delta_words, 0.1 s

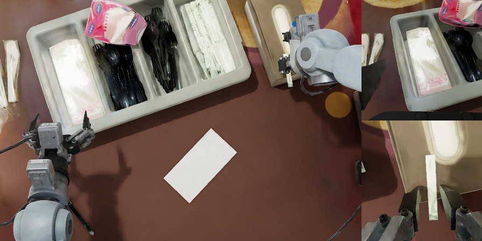R 267 1256 352, -3 99 17, 99 1 12, 27. L -260 1124 214, -5 57 82, 100 -2 7, 101. Camera 1349, 0 99 17, 100 0 0

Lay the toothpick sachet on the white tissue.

R right 2 down 6 tipaway 0 close 1
